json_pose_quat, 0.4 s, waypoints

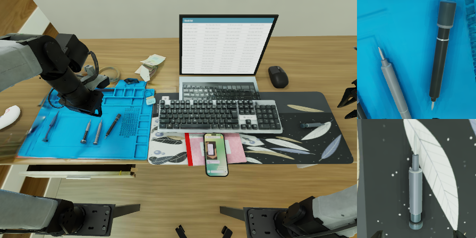R 313 -516 115, 0 0 -100, -99 -11 0, 37. L 304 275 100, 1 1 -100, -25 -97 -1, 23. Camera 56 -5 551, 45 2 -89, 2 -100 -1
{"right": {"position": [0.313, -0.516, 0.115], "rotation": [0.000, -0.744, 0.668, 0.000], "gripper": 0.037}, "left": {"position": [0.304, 0.275, 0.100], "rotation": [0.006, -0.992, 0.126, -0.005], "gripper": 0.023}}

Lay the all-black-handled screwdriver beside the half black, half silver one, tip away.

{"right": {"position": [0.314, -0.516, 0.115], "rotation": [0.000, -0.744, 0.668, -0.001], "gripper": 0.038}, "left": {"position": [0.312, 0.246, 0.117], "rotation": [0.003, -0.983, 0.186, -0.007]}}
